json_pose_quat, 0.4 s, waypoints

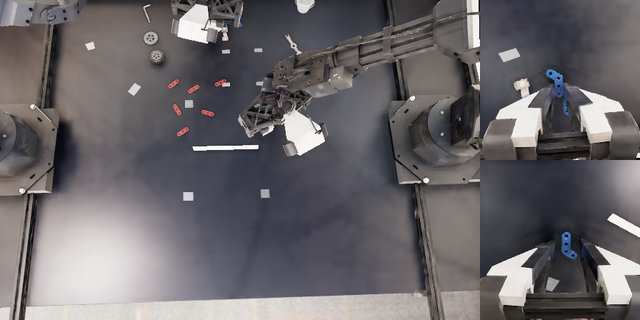R 49 -98 13, -3 5 -100, -49 87 6, 26. L 294 32 20, 1 1 -100, 24 97 1, 8. Camera -232 -22 785, 25 -1 -97, -3 -100 0
{"right": {"position": [0.049, -0.098, 0.013], "rotation": [0.008, 0.253, -0.967, -0.028], "gripper": 0.026}, "left": {"position": [0.294, 0.032, 0.020], "rotation": [0.004, 0.120, 0.993, 0.006], "gripper": 0.008}}

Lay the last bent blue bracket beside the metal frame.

{"right": {"rotation": [0.010, 0.253, -0.967, -0.025], "gripper": 0.002}, "left": {"position": [0.292, 0.033, 0.016], "rotation": [0.005, 0.125, 0.992, 0.005], "gripper": 0.002}}
